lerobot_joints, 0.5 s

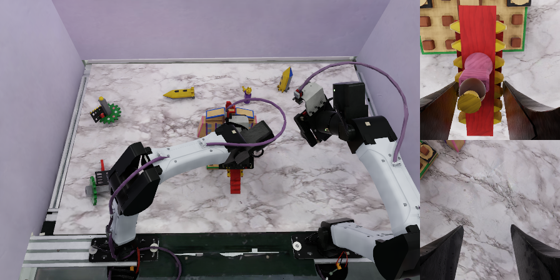R joints 8 66 65 -47 -12 -30, 294 -245 210, 62 29 -73, 60 -77 21, 55. L joints -62 109 89 -52 -24 -56, 240 -35 94, 48 -5 -87, -2 -100 4, 50. Camera -166 52 944, 50 -1 -87, -1 -100 0
{"right_j1.pos": 8.3, "right_j2.pos": 65.9, "right_j3.pos": 65.3, "right_j4.pos": -47.3, "right_j5.pos": -11.5, "right_j6.pos": -30.1, "right_grip.pos": 64, "left_j1.pos": -61.8, "left_j2.pos": 109.2, "left_j3.pos": 88.8, "left_j4.pos": -51.7, "left_j5.pos": -24.2, "left_j6.pos": -56.2, "left_grip.pos": 58}

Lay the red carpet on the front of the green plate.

{"right_j1.pos": 7.8, "right_j2.pos": 66.2, "right_j3.pos": 65.0, "right_j4.pos": -47.6, "right_j5.pos": -10.2, "right_j6.pos": -29.1, "right_grip.pos": 65, "left_j1.pos": -62.1, "left_j2.pos": 110.4, "left_j3.pos": 86.1, "left_j4.pos": -50.6, "left_j5.pos": -26.1, "left_j6.pos": -57.0, "left_grip.pos": 11}
